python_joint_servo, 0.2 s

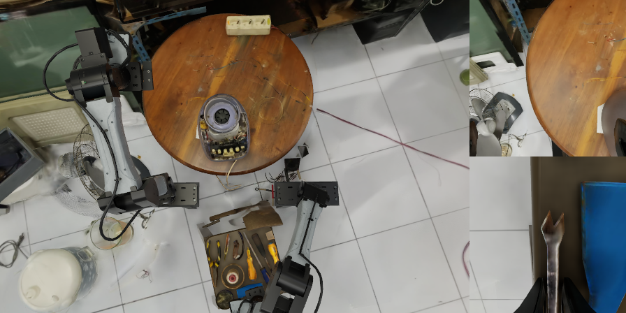R joints 156 151 84 -23 0 51, -366 -70 -202, 0 -1 -100, 96 27 0, 15. L joints 12 78 99 -83 6 10, 284 272 306, 48 0 -88, 0 -100 0, 98. Camera -89 2 1104, 19 0 -98, -1 -100 0
right.servo_j([2.731, 2.643, 1.459, -0.395, -0.006, 0.884])
right.gripper.move(0.015)
left.servo_j([0.206, 1.364, 1.733, -1.450, 0.101, 0.182])
left.gripper.move(0.098)

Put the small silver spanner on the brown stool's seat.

right.servo_j([2.732, 2.642, 1.462, -0.393, -0.006, 0.883])
right.gripper.move(0.010)
